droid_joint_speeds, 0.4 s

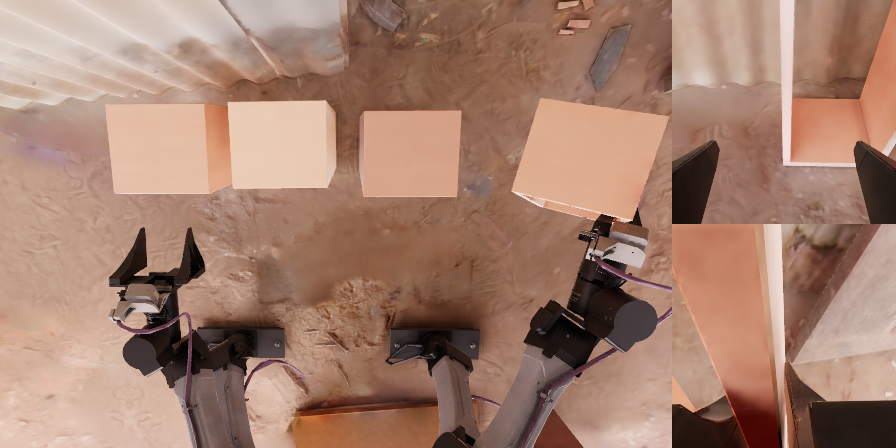R joints -35 79 59 16 -20 -31, 398 -459 308, 96 -26 -7, -19 -85 49, 11. L joints 31 51 15 35 31 -1, 307 313 201, 100 0 0, 0 -100 2, 87. Camera 490 -37 999, -20 4 -98, -1 -100 -3

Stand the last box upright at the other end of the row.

[0.21, 0.07, -0.20, 0.38, -0.04, 0.59, 1.00, 0.00, 0.00, 0.00, 0.00, 0.00, 0.00, 0.00]
